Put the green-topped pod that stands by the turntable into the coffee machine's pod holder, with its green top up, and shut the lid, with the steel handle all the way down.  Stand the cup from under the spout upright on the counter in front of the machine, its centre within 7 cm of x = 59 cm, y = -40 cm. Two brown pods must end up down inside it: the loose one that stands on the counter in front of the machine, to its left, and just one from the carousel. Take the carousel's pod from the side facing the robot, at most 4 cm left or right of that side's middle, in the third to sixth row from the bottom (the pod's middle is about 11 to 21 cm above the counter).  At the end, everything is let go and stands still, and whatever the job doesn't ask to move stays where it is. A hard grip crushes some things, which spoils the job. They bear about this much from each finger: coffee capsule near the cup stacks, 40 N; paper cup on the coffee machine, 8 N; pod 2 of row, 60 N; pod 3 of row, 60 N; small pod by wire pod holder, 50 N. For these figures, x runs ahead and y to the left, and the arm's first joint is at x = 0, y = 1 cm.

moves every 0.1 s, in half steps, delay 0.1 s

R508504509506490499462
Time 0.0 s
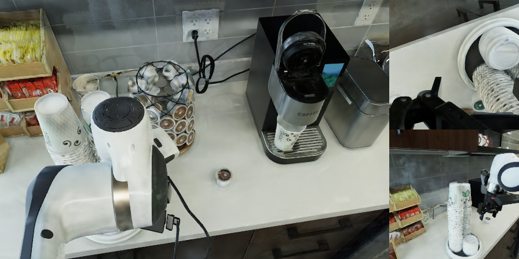C551 R466669332493599513402491517088e495580208

R517508518510480500462
R531518535518462499464
R546526546526448500473
R554532554530438500482
R556534559533432500491
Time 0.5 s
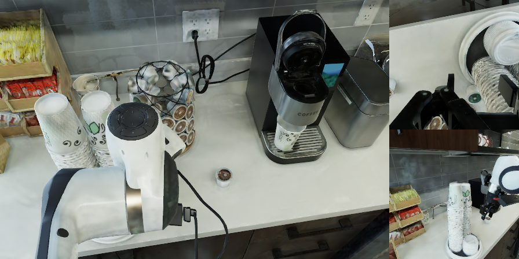C551 R470671337491597520400491498054e496580209

R552534560533428500500
R549534561534428501500
R539534563535432504500
R533534566535436507500
R520536569536442513500
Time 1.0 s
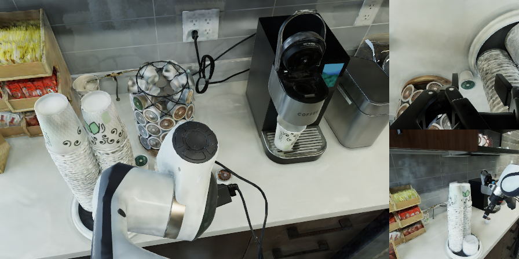C551 R481677348477592533411494455050e500579216

R512536573535446517500
R504536579534452521500
R500534588534454521500
R491540599535452527500
R485544607537448531500
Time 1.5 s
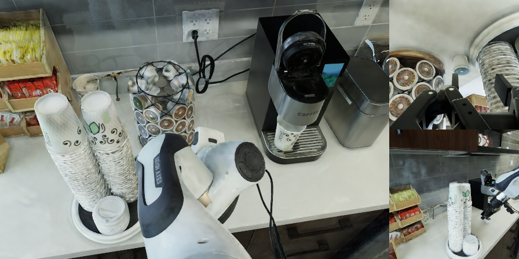C551 R482684358453579540430495429050e501581229

R470554611534454529500
R457566611532460525500
R442572597523470516500
R433572583515478509500
R440556565511484506500
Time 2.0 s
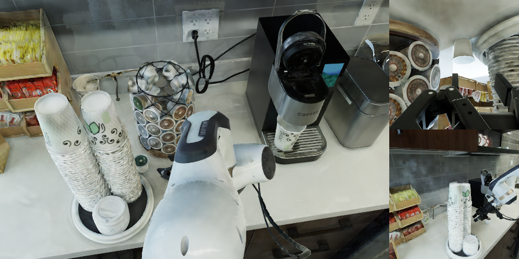C551 R475695372432562538450498414050e495588252

R448538551508488506500
R469516537506492505500
R486500527506496505500
R495490519506498505500
R499488514506498505500
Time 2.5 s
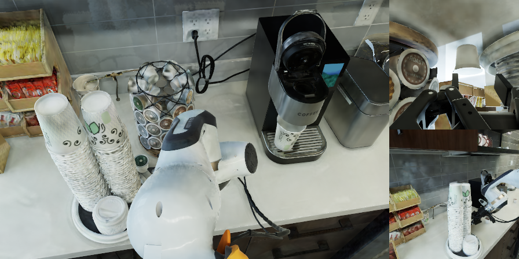C551 R468703378429561535454498411050e490594262

R499488512506498505500
R498490509506498505500
R498492509
R498496506
R498500503
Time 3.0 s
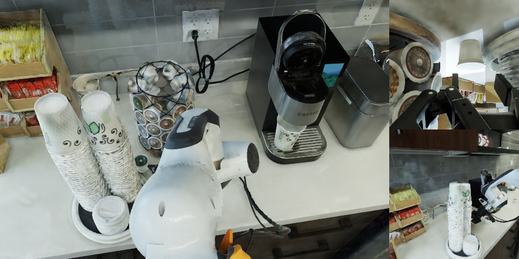C551 R468702379428559536455500411050e491594262

hold
hold
hold
hold
hold
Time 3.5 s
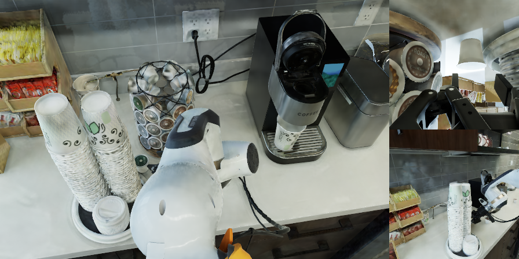C551 R467702380428559536455500411050e491595263

hold
R484514508
R466526514
R455538518
R454546523
R460546525
R468542525499502494500
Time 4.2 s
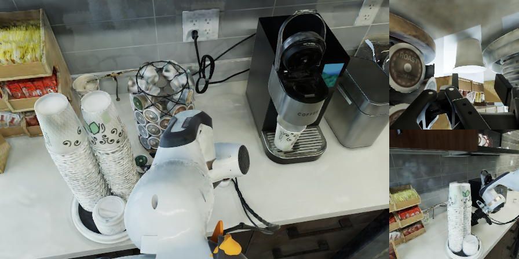C551 R461706381426557535456499410050e489597266

R472536524501502493500
R474532523501504493500
R484522518501504493500
R492516514501504493500
R498510509501502493500
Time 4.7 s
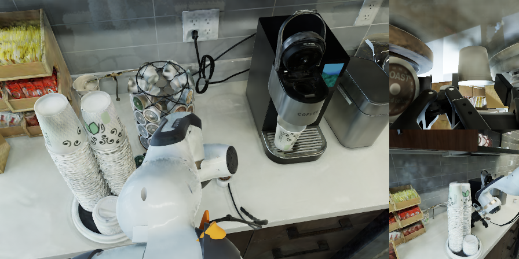C551 R456711384426557535456498410050e486600270

R501506506501502496500
R501506506501502496500
R500506503501502496500
R500506503501502496500
R499504502
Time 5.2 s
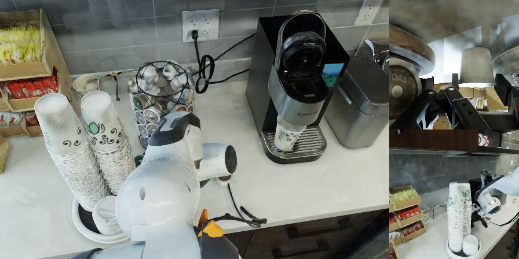C551 R455712385427558536456499410050e486601270

hold
hold
hold
hold
R501500498500500500482
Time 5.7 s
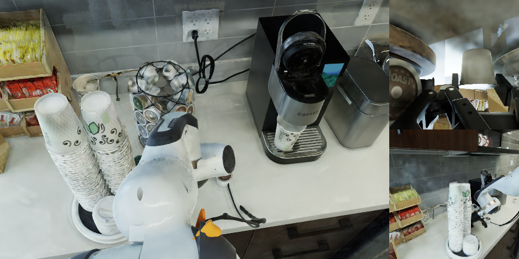C551 R455712385428559536455500411050e486601270

R501500498500500500482
R501500498500500500484
R501500498500500500493
R501500498498500499493
R501500498498500499493
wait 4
R517482491
R533464480
R552442469500502500490
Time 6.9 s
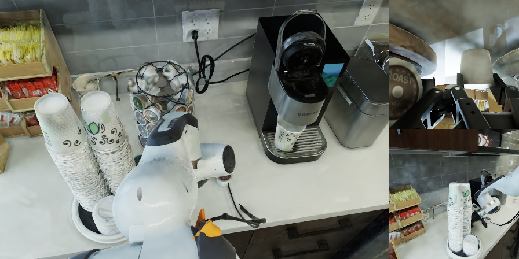C551 R456712386428559536455500411038e486600269

R563420455
R581396439498506503490
R596378425496510505490
R611364422495516506490
R620356421497520508490
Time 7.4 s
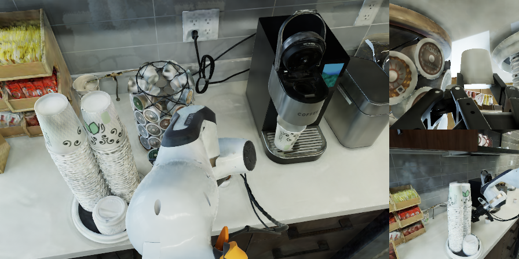C551 R471699382431560541451503413038e491594261

R625354430497528508490
R628356443498532506490
R627362457496538505490
R627366467498540503490
R628370475498540503490
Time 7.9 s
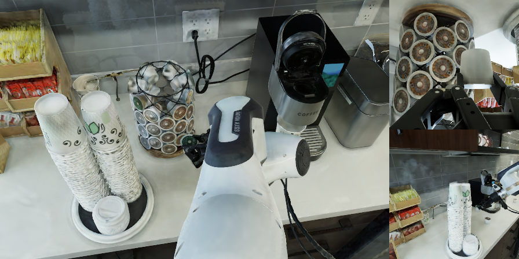C551 R497673377440559554434502425038e501584242

R630372479498542503490
R632376483496542505490
R635376489496542505490
R639380504498542503490
R646386517500544503490
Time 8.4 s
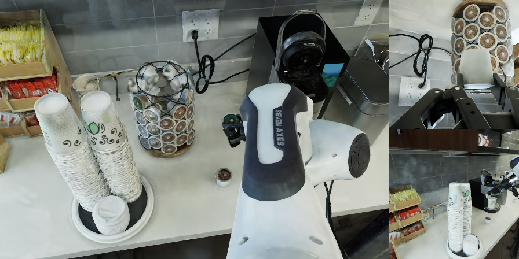C551 R523650376457558569415501447038e506581228

R650402538500544503490
R654418553502544504490
R653438571503542502490
R653456586503542502490
R635470590503536502490
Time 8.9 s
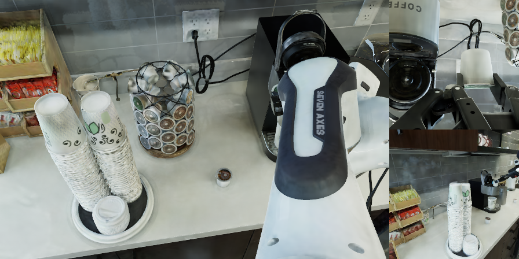C551 R551631382478554581404501473038e507581230

R618476589503532502490
R592484574503524502490
R572486561503520502490
R547490541502512504490
R528492526500506503490
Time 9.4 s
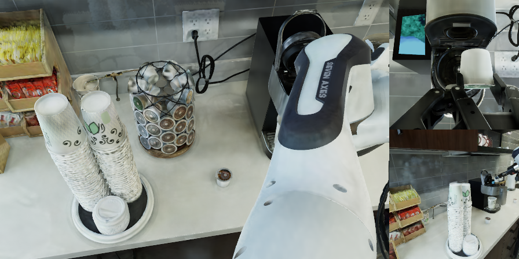C551 R569628394492552585401501490038e507585244

R516492515
R510494510
R508496506
R508498506
R506500505
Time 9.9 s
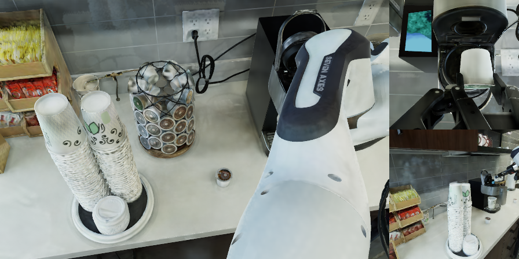C551 R571627396494552585400501492038e507586247

R502500504
R496500502
R494500501
R494500501
R496500499
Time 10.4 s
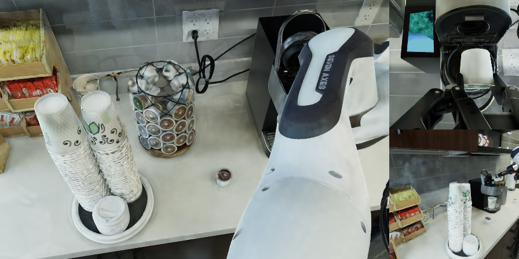C551 R572627396493552585400500492038e507587248

hold
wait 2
R497514510
R497528523503500500490
R499544534
R502556542
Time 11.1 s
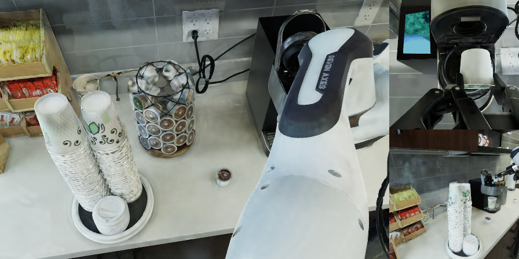C551 R571628398492552585400498492038e507587249

R507554541
R509548535502500494490
R510540526503502492490
R511534519503502492490
R511532511503502492490
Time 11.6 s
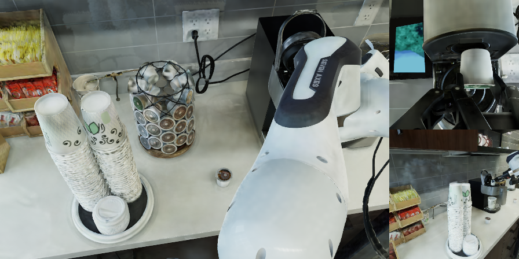C551 R570638403490551585400496491038e507590256

R511530509503502492490
R511536506502502491490
R508546506499502492490
R506544505497502490490
R505544504497502490490
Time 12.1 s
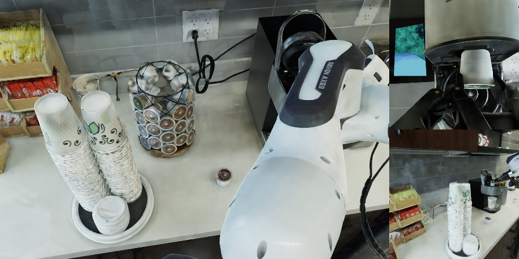C551 R571640404490549587401496491038e508591257

R505544504496502492490
R505544504495502491490
R503544502495502491521
R503544502495502491521
R503544502495502491521
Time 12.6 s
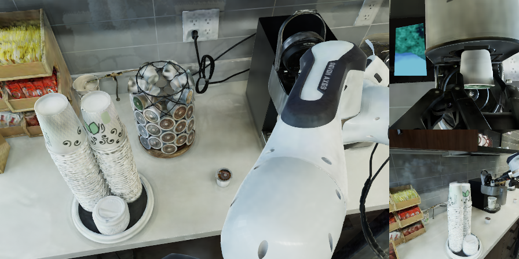C551 R571640405490549587401496490043e508592257

R504534501496504492512
R504514498498502493500
R502496494
R501488493
R498488493
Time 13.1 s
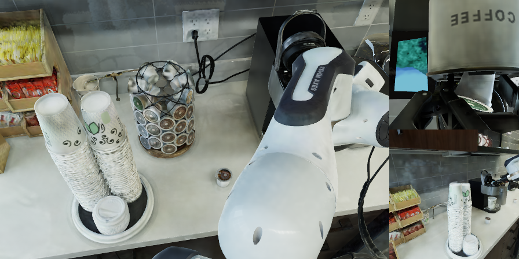C551 R572647406492551586400499491059e508593260

R498490493
R496490495
R496494495
R496500495
R496504495
